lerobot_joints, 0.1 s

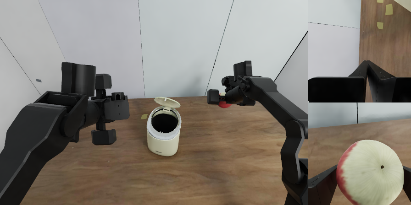R joints -6 119 109 -43 0 1, 539 -311 94, 59 -8 -81, -13 -99 -1, 70. L joints -14 83 89 -45 0 80, 399 154 235, 75 -18 -64, -65 -2 -76, 0. Camera 58 43 574, 72 -5 -69, -7 -100 -1
{"right_j1.pos": -6.1, "right_j2.pos": 119.1, "right_j3.pos": 108.9, "right_j4.pos": -43.5, "right_j5.pos": 0.4, "right_j6.pos": 1.4, "right_grip.pos": 82, "left_j1.pos": -13.7, "left_j2.pos": 82.7, "left_j3.pos": 88.7, "left_j4.pos": -45.5, "left_j5.pos": -0.4, "left_j6.pos": 80.2, "left_grip.pos": 0}

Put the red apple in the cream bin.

{"right_j1.pos": -5.6, "right_j2.pos": 118.8, "right_j3.pos": 112.4, "right_j4.pos": -47.0, "right_j5.pos": 0.9, "right_j6.pos": 2.2, "right_grip.pos": 75, "left_j1.pos": -10.8, "left_j2.pos": 83.5, "left_j3.pos": 89.5, "left_j4.pos": -44.1, "left_j5.pos": -0.5, "left_j6.pos": 80.3, "left_grip.pos": 0}
